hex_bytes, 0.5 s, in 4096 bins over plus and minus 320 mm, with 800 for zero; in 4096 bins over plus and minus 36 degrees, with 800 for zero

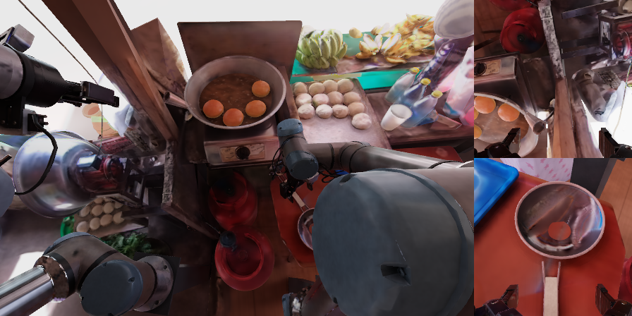R 204 776 239, 24 88 -41, -86 0 -50, 87. L -332 332 328, 8 87 49, -99 3 12, 88. Camera 759, -5 88 47, 100 5 0

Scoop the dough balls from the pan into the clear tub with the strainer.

7F57EE87F80080080074E800800800800800800000
